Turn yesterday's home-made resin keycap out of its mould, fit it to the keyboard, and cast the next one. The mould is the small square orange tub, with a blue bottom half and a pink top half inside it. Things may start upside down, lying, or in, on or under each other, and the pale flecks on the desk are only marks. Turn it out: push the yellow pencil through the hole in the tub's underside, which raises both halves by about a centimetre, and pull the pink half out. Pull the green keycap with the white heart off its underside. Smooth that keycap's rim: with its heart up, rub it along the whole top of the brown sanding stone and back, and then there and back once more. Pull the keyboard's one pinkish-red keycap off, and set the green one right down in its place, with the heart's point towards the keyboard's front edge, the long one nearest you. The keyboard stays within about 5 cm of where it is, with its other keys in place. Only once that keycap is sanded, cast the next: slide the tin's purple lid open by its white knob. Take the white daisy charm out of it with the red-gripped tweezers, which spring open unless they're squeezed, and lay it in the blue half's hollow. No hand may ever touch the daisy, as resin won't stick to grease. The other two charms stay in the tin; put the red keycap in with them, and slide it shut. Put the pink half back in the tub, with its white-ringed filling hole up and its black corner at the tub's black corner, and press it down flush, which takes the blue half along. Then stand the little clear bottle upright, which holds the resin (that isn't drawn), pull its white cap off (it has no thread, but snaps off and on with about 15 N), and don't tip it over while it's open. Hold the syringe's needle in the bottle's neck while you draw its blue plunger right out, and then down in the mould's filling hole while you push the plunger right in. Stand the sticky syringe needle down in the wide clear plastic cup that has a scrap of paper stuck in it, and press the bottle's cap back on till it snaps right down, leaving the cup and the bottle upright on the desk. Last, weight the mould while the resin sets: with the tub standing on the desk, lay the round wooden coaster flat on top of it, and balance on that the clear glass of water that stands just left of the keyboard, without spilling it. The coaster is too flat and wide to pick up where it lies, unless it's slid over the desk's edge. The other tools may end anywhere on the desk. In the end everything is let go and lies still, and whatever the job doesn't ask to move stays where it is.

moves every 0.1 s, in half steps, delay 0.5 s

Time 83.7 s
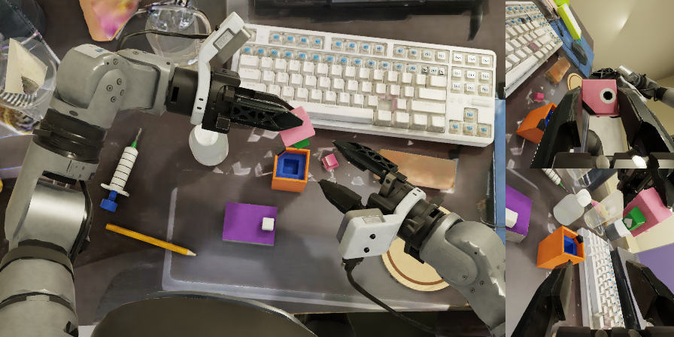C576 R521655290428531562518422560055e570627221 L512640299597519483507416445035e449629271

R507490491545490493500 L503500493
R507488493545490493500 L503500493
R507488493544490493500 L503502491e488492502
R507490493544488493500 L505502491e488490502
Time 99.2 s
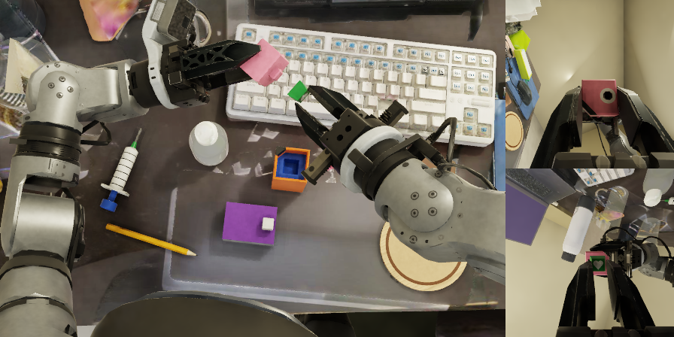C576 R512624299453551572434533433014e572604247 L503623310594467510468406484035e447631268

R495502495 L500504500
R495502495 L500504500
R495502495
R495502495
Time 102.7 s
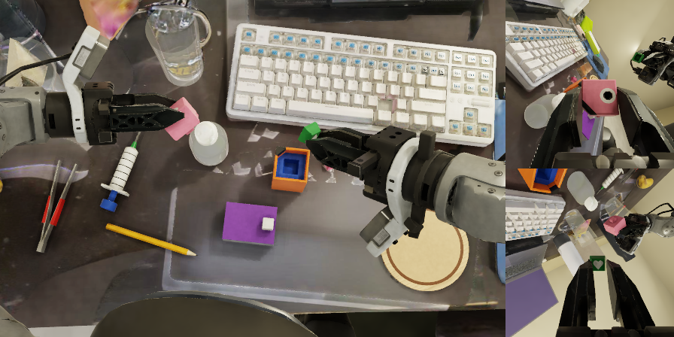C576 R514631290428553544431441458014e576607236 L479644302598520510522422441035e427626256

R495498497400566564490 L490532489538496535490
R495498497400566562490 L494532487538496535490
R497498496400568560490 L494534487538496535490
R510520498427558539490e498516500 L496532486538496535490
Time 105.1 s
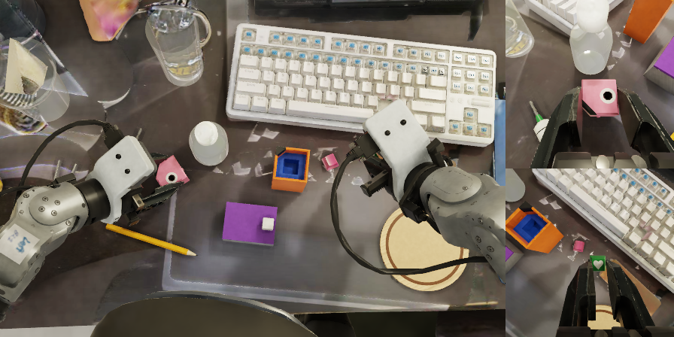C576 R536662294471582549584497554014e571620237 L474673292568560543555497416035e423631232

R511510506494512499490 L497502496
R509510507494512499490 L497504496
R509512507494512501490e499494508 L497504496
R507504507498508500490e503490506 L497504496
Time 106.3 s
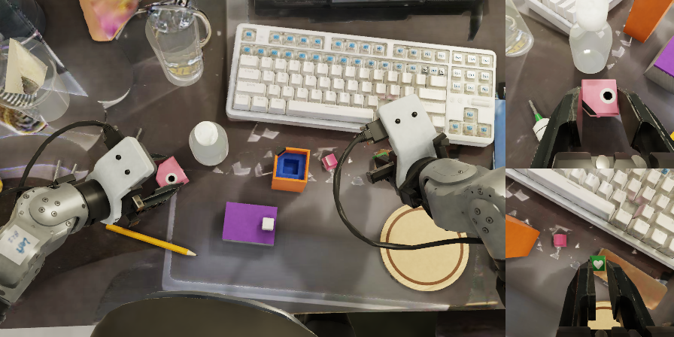C576 R541669295481588544592500539014e568623239 L474673292568560543555497416035e423631232

R505510503
R507510503
R509510503
R508514501
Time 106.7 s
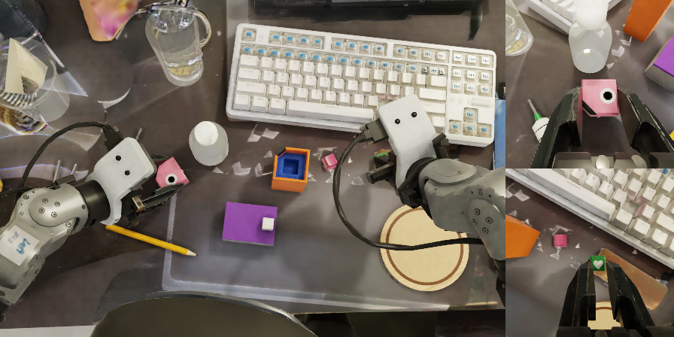C576 R541669295481588544592500539014e568623239 L474673292568560542555497417035e423631232

R508514499
R504516499
R504516499
R504514499
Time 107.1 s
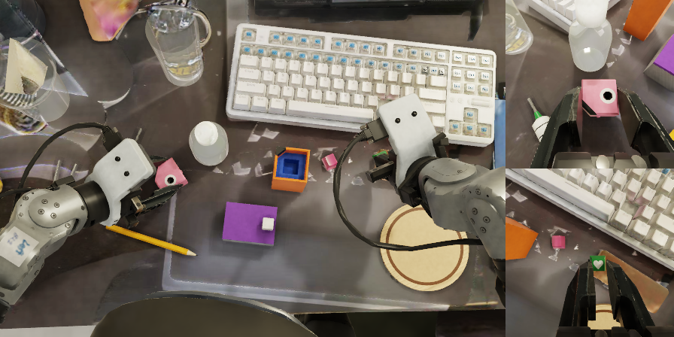C576 R541670296481588544592501538014e568623239 L474673291568560543555497417035e423631232

R500516498
R498518498
R500500500
R500500500500500500490
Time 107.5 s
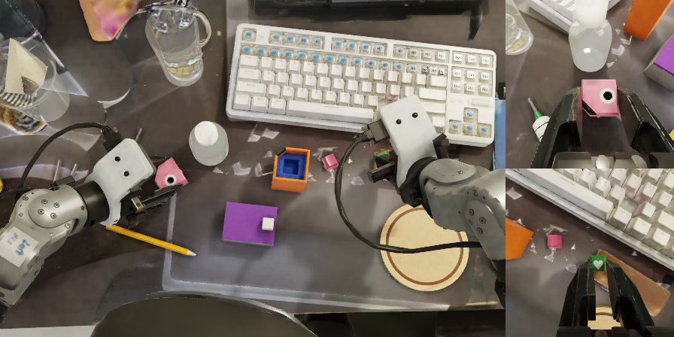C576 R542672296481588544592500538014e568623239 L474673291568560543555497417035e423631232

R499500496
hold
hold
R525502488497500496490
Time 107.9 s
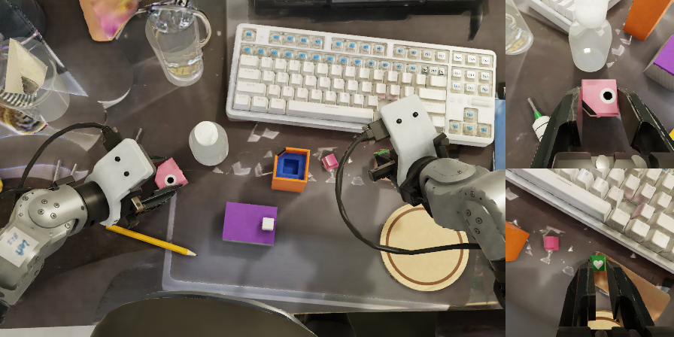C576 R542672297481587546592500539014e568623239 L474673291568560543555497417035e423631232

R550506480495502495490
R571506477495502495490
R578506480
R582508483
R581512486
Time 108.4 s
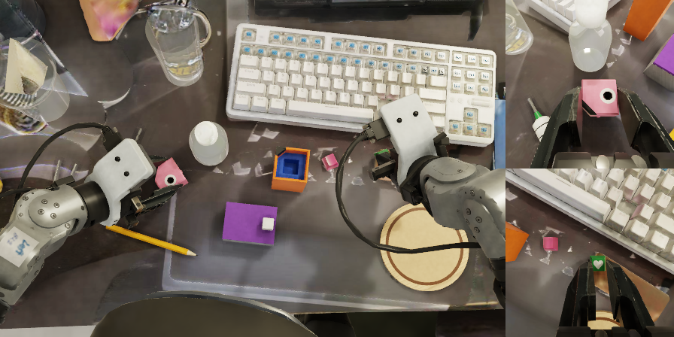C576 R543672297481587545592500538014e569623239 L474673291568560543555497417035e423631232

R571512487
R565512486497502494490
R544510483495502493490
R530512485495502493490
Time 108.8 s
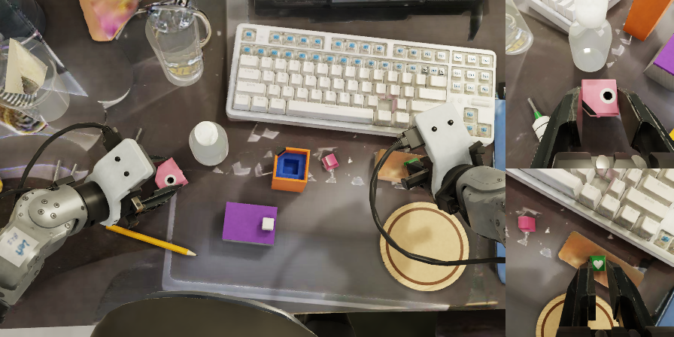C576 R552672294482588544592500538014e572619235 L474673291568560543555497417035e423631232

R516512485495502495490
R512512488495502497490
R483510493496500501490
R453508497497498507490
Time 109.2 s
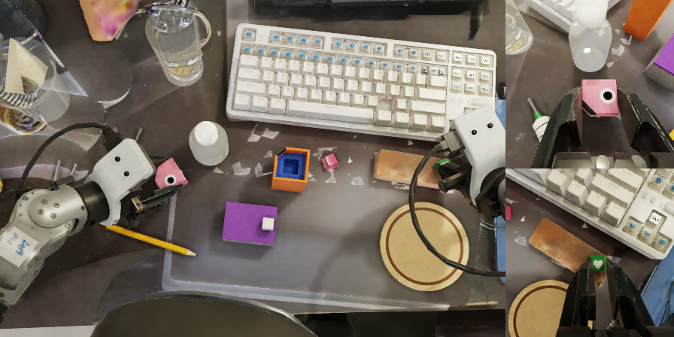C576 R563672293481587545592500539014e574615232 L474673291568560543555497417035e423631232

R451508497497498507490
R429506501498496510490
R411504501495496509490
R401506503493496507490
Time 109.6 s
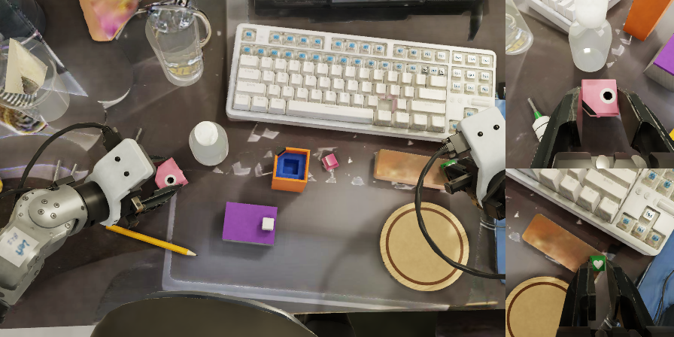C576 R564672293481587545592499540014e575615231 L474673291568560543555497417035e423631232

R401508503493496507490e464552530
R423510502495498505490e465546524
R437508497
R466508491
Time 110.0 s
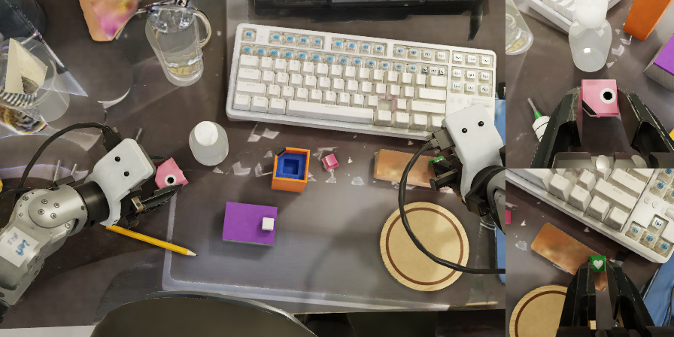C576 R559672295483587547592498538014e573617233 L474673291568560543555497417035e423631232

R472506486494496503490
R482506487494496503490
R484506486494496503490
R516508485496498499490
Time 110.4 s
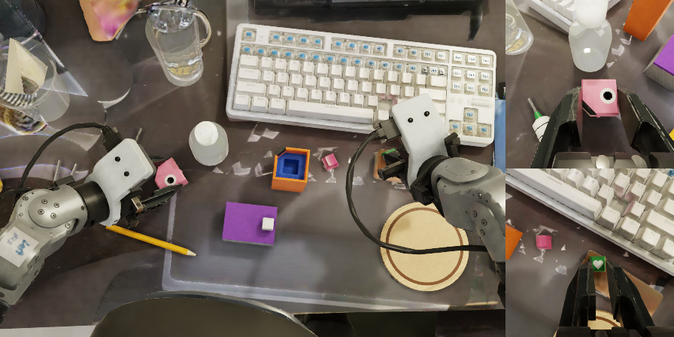C576 R545672297481587546592500538014e568624238 L474673291568560543555497417035e423631232

R546512483495500493490
R548512485497500490490
R560516485497502492490
R574516483495502495490
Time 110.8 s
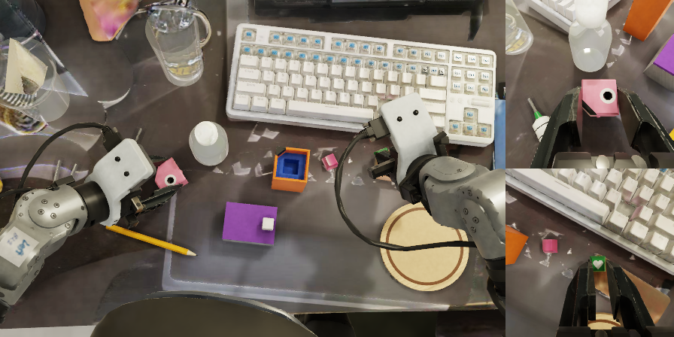C576 R543672298481587546593500538014e567625239 L474673291568560543555497417035e423631232

R594516478495502493490
R595520475495502493490
R582518478495502493490
R567518478493504493490
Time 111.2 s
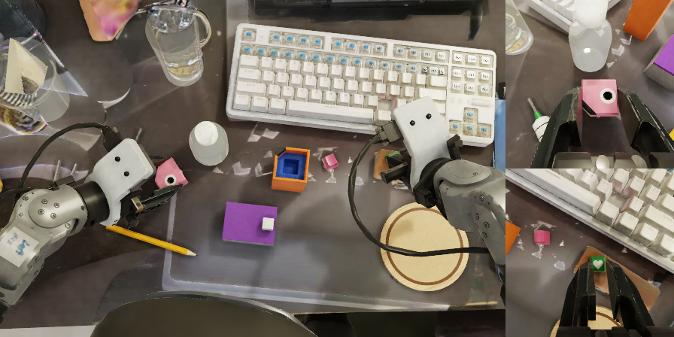C576 R546672296481587545592500539014e569623237 L474673291568560543555497417035e423631232

R549518476491506493490
R533518477491506493490
R525518480491506493490
R525518480491506493490
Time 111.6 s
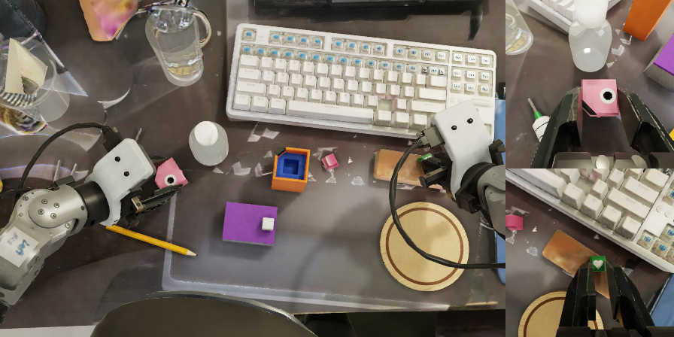C576 R557672295480586547592500540014e573618233 L474673291568560543555497417035e423631232

R494518485491502497490
R464516489492500501490
R462516490492500503490
R440512491493500505490
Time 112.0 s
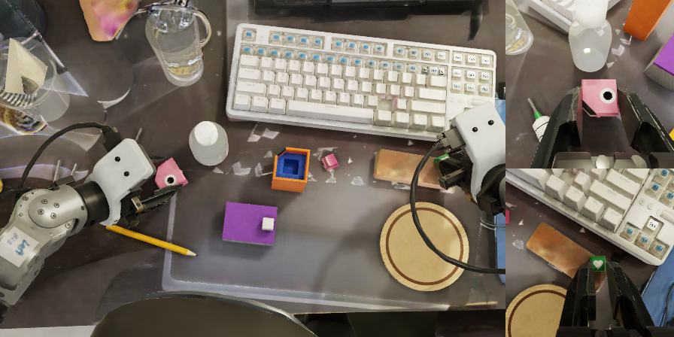C576 R562672295479586547591500540013e574617232 L474673291568560543555497417035e423631232

R420510492493498509490
R423508487493496509490
R435508486491494507490
R446510490493496505490
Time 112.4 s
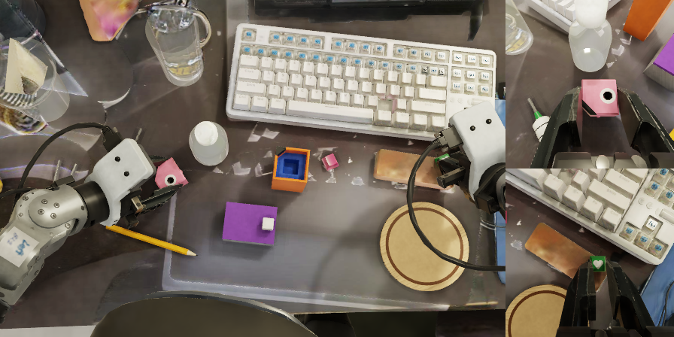C576 R562672295482587547592498539013e573617233 L474673291568560543555497417035e423631232

R446510494495496505490e478532513
R450510493495496507490e479530509
R458506488495496505490
R472506488494498501490
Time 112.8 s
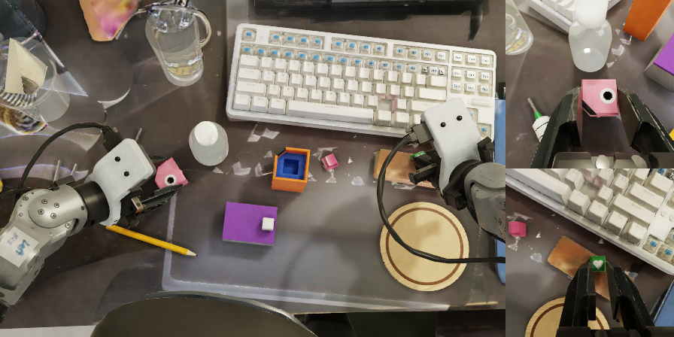C576 R554672296482587547593499538013e571621235 L474673291568560543555497417035e423631232

R468504489494496503490
R466508491495496505490
R464508491495494505490
R467508493495494505490
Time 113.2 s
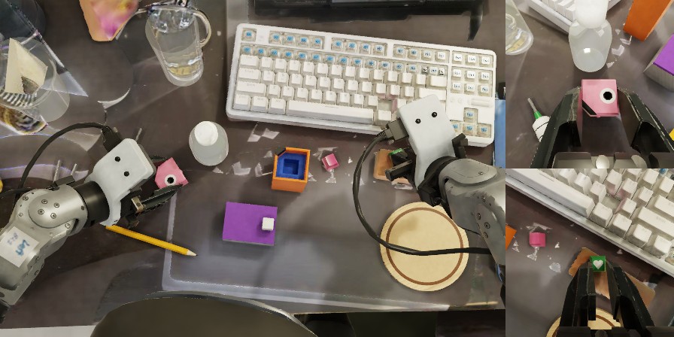C576 R547672297481586547593500538013e569624237 L474673291568560543555497417035e423631232

R472508490495494505490
R480508489497496505490
R484508490497496505490
R484508490496496503490
